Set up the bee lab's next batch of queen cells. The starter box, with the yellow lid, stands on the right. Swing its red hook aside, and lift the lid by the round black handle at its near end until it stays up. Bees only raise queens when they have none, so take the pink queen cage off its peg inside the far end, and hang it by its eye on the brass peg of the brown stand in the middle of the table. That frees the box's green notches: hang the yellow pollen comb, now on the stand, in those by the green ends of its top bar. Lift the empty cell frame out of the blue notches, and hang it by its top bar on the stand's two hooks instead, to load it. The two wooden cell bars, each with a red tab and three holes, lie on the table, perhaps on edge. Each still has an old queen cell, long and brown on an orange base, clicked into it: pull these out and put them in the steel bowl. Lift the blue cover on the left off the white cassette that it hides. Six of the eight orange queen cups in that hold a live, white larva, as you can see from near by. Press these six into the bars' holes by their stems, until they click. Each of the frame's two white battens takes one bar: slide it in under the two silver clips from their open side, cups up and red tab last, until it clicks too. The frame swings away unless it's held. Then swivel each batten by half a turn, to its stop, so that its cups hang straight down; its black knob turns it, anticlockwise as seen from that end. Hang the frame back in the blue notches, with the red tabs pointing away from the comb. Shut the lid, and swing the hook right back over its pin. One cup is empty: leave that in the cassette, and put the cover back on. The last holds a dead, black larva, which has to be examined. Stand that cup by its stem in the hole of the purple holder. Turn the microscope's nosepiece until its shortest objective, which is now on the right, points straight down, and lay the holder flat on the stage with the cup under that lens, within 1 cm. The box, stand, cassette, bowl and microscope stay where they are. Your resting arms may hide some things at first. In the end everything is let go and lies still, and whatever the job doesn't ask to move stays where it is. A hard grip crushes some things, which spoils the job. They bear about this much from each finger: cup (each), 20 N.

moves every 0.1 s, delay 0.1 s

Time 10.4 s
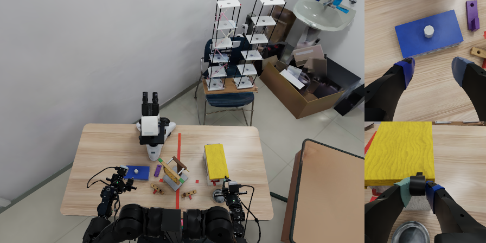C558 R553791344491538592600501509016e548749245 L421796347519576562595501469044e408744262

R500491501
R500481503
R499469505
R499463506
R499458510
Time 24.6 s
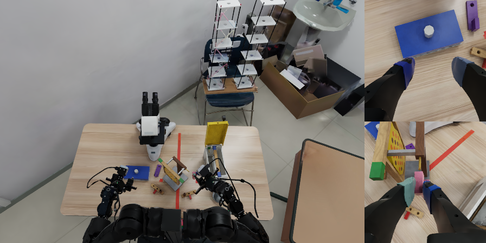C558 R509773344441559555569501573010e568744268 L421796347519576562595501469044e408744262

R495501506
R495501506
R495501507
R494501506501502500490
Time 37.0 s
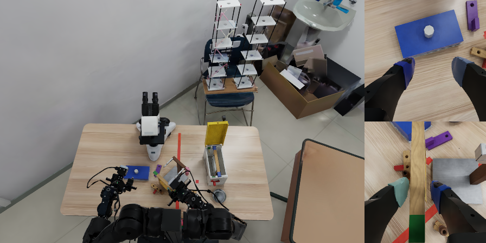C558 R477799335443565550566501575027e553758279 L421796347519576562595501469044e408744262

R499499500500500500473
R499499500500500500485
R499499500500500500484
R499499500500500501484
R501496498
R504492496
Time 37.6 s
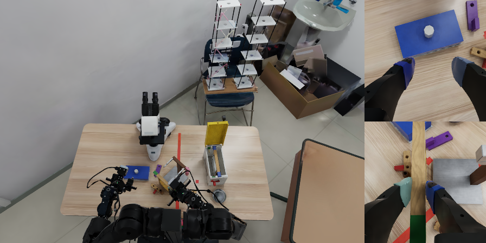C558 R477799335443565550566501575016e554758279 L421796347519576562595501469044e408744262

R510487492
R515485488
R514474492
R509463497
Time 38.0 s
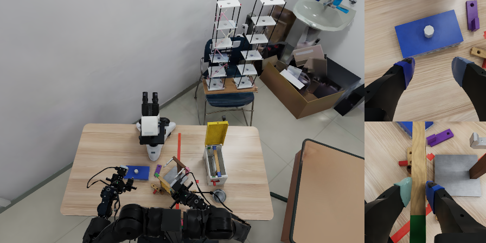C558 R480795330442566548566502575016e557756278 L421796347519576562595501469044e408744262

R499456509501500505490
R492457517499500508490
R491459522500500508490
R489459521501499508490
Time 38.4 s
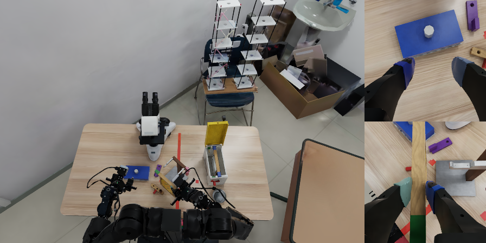C558 R480781332439565546566509575016e559754281 L421796347519576562595501469044e408744262

R491458521500500508490e485507520
R491456523500500509490e482507523
R491452525500501509490
R493452526500501509490
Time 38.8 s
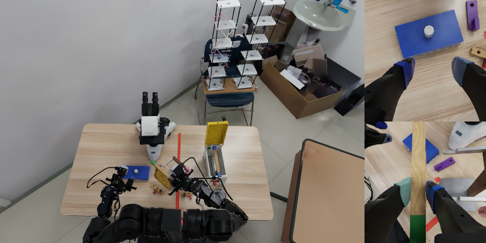C558 R476766339432560542564519575016e554756289 L421796347519576562595501469044e408744262

R495452528501502509490
R497453528501503508490
R501453529501503508490
R504453529502504508490
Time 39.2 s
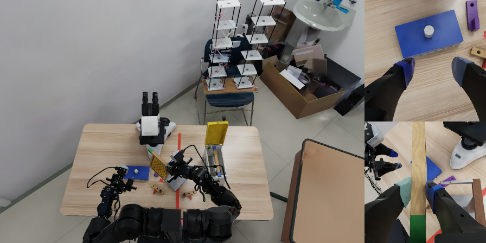C558 R474749348427554541562527574016e548755302 L421796347519576562595501469044e408744262

R515459530504507505490
R522463528505509504490
R531478523505511500490
R537490518506512497490
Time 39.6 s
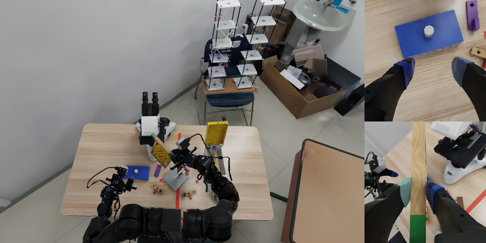C558 R480735358427548549566528570016e547750309 L421796347519576562595501469044e408744262

R530497511505510497490
R529502507505509497490
R533509504504510496490
R532509504504510495490
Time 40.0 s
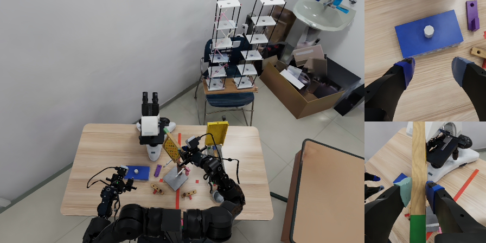C558 R492735362437549561576521562016e553749306 L421796347519576562595501469044e408744262

R531511503504510495490e520498478
R532512502504511495490
R528512501502510495490
R526512499501509496490
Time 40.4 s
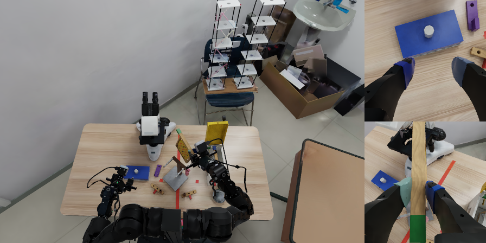C558 R504742362450552569585513551016e560749296 L421796347519576562595501469044e408744262

R530513500502510496490
R527512501501510496490
R526513500500510496490
R530514500500511495490
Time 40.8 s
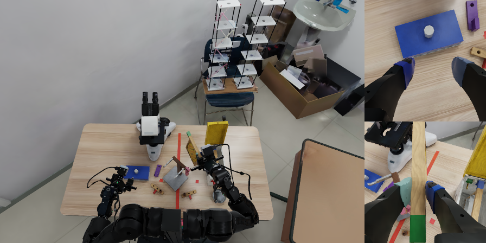C558 R514748361462555574591509541016e564749288 L421796347519576562595501469044e408744262

R529514499499511495490
R527513499499511496490
R527512500499511497490
R526512500499510497490
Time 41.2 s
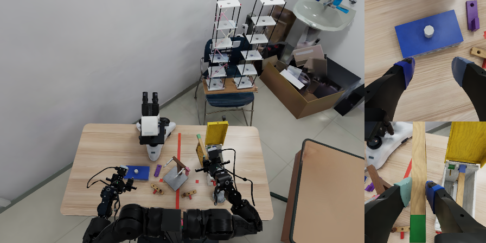C558 R524755360476560576596505527016e566748281 L421796347519576562595501469044e408744262

R520508501500507497490
R517505502500507498490
R516503502500507498490
R515503502500506498490
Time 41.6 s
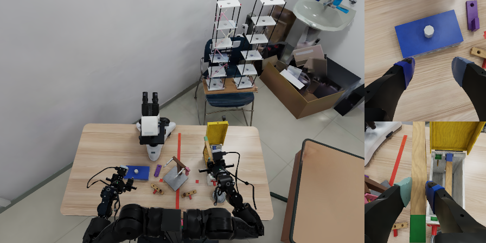C558 R531760360484563576598503517016e566748277 L421796347519576562595501469044e408744262

R512502502500504498490
R511501502500504498490
R511500502500504499490
R511501501500504499490e497503498
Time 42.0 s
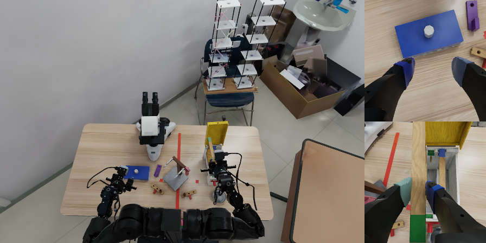C558 R534762360489564576599503513016e566748277 L421796347519576562595501469044e408744262

R511502501500504498490e496504498
R507500502501503499490
R504499502
R503497502
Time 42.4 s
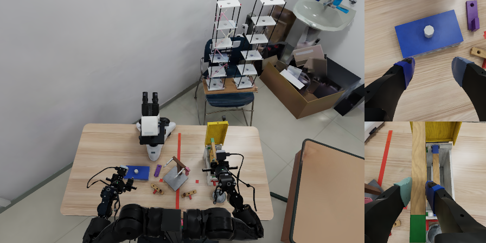C558 R537763359492566575600502509016e566748276 L421796347519576562595501469044e408744262

R503497502
R503497502
R503496502
R502497502
R501498501
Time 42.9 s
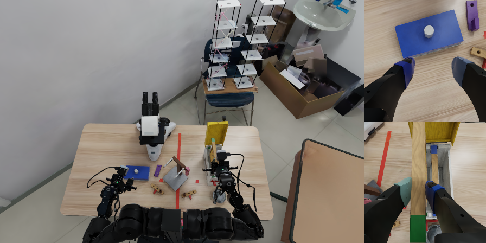C558 R537763360493566575600501508016e565748276 L421796347519576562595501469044e408744262

hold
hold
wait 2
R499507500
R498515501
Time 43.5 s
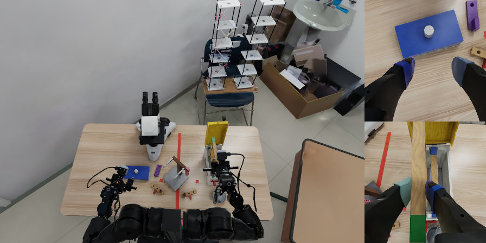C558 R538762360494564576600501508016e565749275 L421796347519576562595501469044e408744262

R497525499
R498530498498499500490
R499534498
R499538498
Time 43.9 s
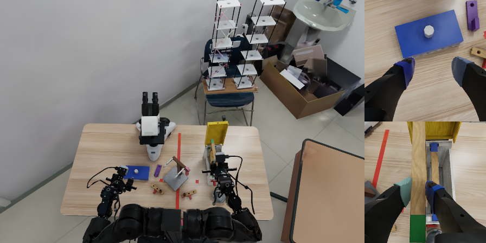C558 R537771361494563577600500509016e563750272 L421796347519576562595501469044e408744262

R499539497
R498534496
R499527497
R498521500
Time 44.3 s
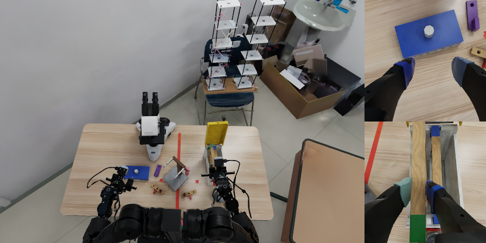C558 R537783360494564577600500509016e560752269 L421796347519576562595501469044e408744262

R498518501
R498514502
R498511502
R498507502
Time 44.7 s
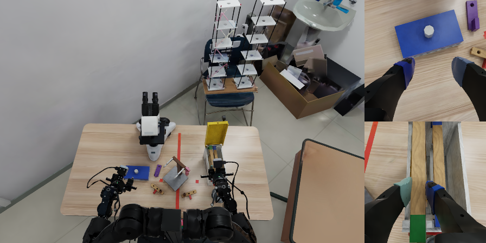C558 R537789361494564576600500508016e559754269 L421796347519576562595501469044e408744262

R497506503
R496506505
R496506505
R496505505
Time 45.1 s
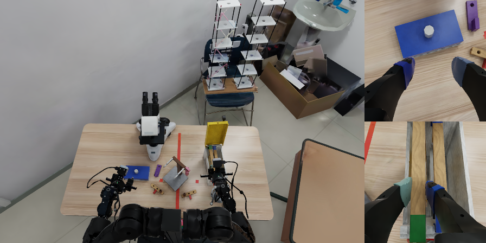C558 R537791362494564576600500508016e558755270 L421796347519576562595501469044e408744262

R497503503
R498502501
R498501500
R498501500
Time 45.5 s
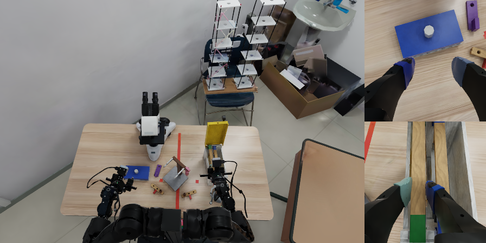C558 R537792363494565576600500508016e557755271 L421796347519576562595501469044e408744262

R498501500
R498501500
hold
R499503500
R499505499
R499507499
R499507499
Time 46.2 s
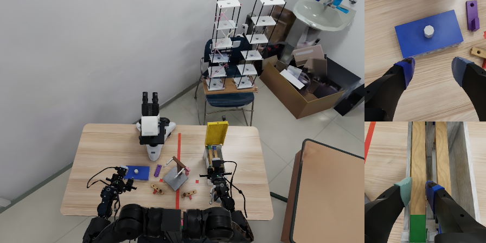C558 R536793363493564576600500508016e557755271 L421796347519576562595501469044e408744262

R500508499
R500508500
R500505500
hold
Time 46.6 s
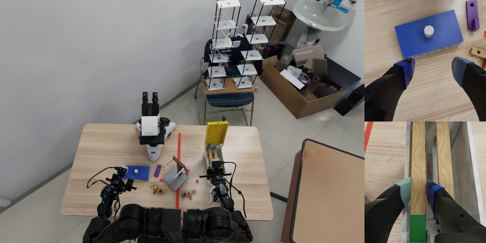C558 R536796363493564576600500508016e556756271 L421796347519576562595501469044e408744262

R501501500501500500514
R500501500501500500507
R500502498499500500505
R501503497
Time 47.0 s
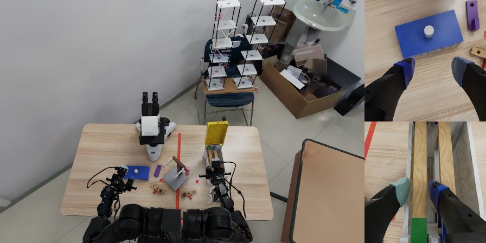C558 R536795364493563577600500509024e556756271 L421796347519576562595501469044e408744262

R501502498
R501502498
R501502499
R502496499
R502490499
R502480498
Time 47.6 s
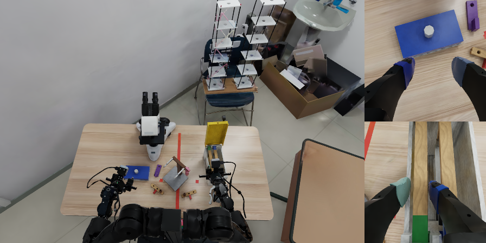C558 R535795363493564576600501509023e556756271 L421796347519576562595501469044e408744262

R502475496
R506484504499500499500
R510496512497500499500
R512500515497500499500
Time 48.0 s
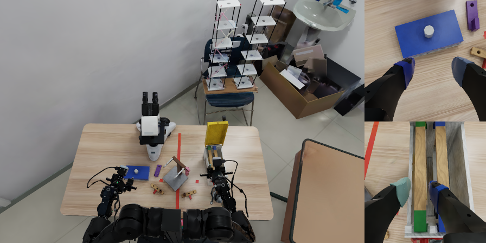C558 R537789363493566575600501508023e558754271 L421796347519576562595501469044e408744262

R509500511
R507500509499499500500
R506500508498499500500
R507500508
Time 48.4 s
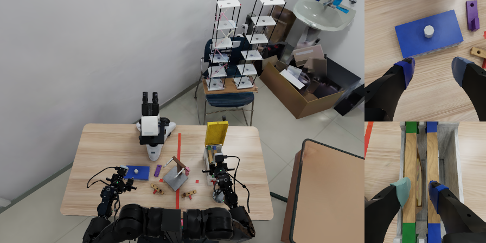C558 R540790367493569572600502509023e559754276 L421796347519576562595501469044e408744262

R507499508499500499500
R506501506
R506500507499500499500
R504500505
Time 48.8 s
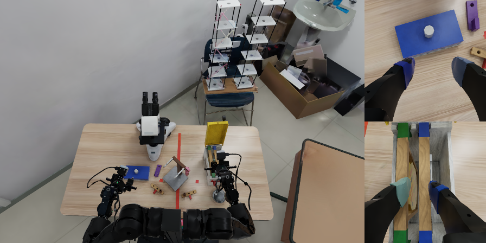C558 R543790369494570571600501508023e559754279 L421796347519576562595501469044e408744262

R501499503
hold
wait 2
R500509503
R500518506
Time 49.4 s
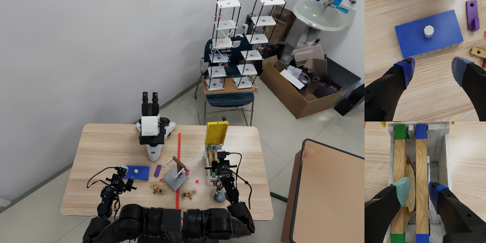C558 R543791370494571571600501508023e559754280 L421796347519576562595501469044e408744262

R500519506
R497514505499499501500
R498506503
R498502502
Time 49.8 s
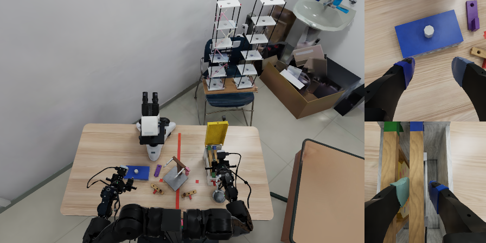C558 R544797372494572570600500508023e558755281 L421796347519576562595501469044e408744262

R497500501501499501477
R497500501501499501477
R500500501501500500484
R500500501501501500484
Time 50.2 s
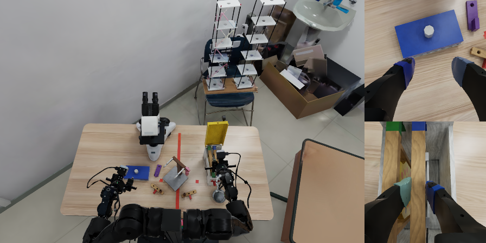C558 R543797372493571570600501509016e558755282 L421796347519576562595501469044e408744262

R500499501501501500484
R501493501
R501488500
R500479501
R500473503
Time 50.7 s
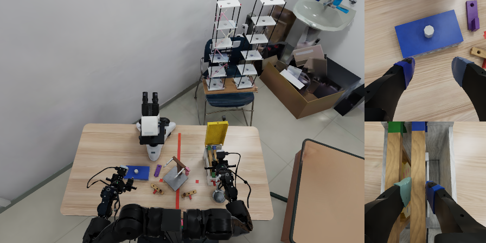C558 R543795372493572569600501509016e558755282 L421796347519576562595501469044e408744262

R500462505
R500455505
R501449504
R500448503
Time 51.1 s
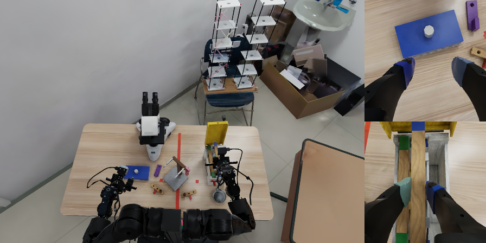C558 R543782372493572569600501509016e560753284 L421796347519576562595501469044e408744262

R500447503
R500447503
R490454501501495498490
R479461499501491497490
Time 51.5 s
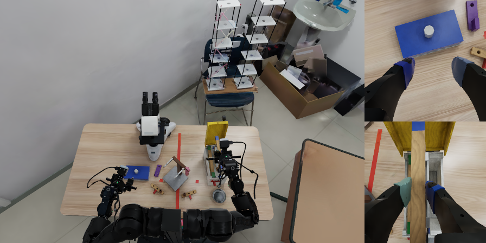C558 R542764372493573568600501509016e563749290 L421796347519576562595501469044e408744262

R472469497500489497490
R472474496500490497490
R472475495500490498490
R470475494499489498490e503482521
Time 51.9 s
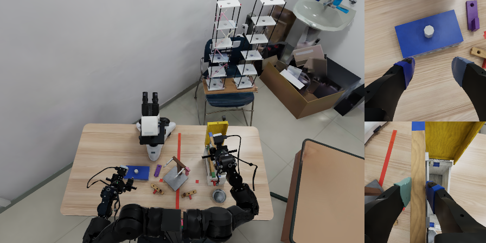C558 R533753371488574566598497522016e564744299 L421796347519576562595501469044e408744262

R468472492499487498490e503477523
R468470490500487497490
R466470487500487499490
R461470484499485501490
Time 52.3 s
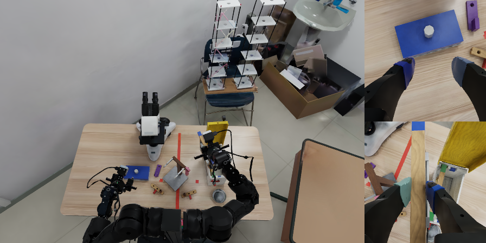C558 R520743368478576561592496538016e563737308 L421796347519576562595501469044e408744262

R465474483499486501490e502469519
R471477485500489500490
R479483488501492500490
R476486485500491501490
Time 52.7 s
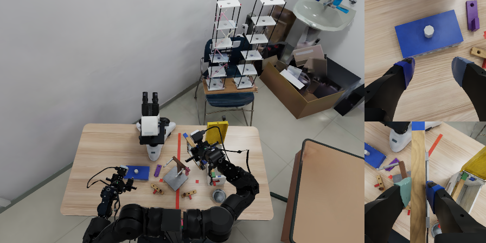C558 R507734362466577555584499554016e562728315 L421796347519576562595501469044e408744262

R471488480498489502490e495484511
R474489482499490502490
R475493482500491502490
R472498478499491503490
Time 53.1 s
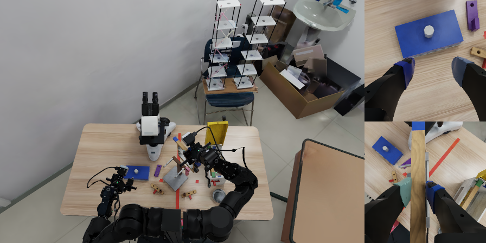C558 R497730356457576548577503564016e560723319 L421796347519576562595501469044e408744262

R474500478499491503490e496493505
R477508480500492503490e499498501
R478515481501494503490
R481517482499495502490
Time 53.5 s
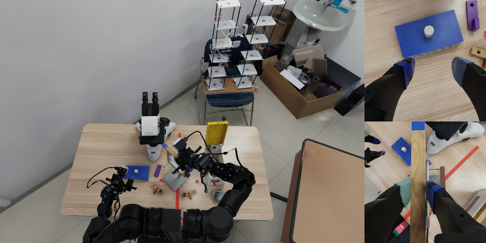C558 R486731348448574543569507572016e557723321 L421796347519576562595501469044e408744262

R481522484499495502490
R482528488501497502490
R486529487
R488529489
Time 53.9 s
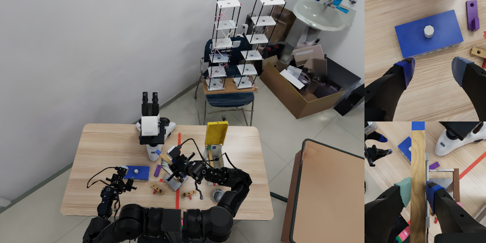C558 R479740344445572541566508574016e555729320 L421796347519576562595501469044e408744262

R488531494501499501490
R489530493
R491531493500499499490
R491532497502500499490
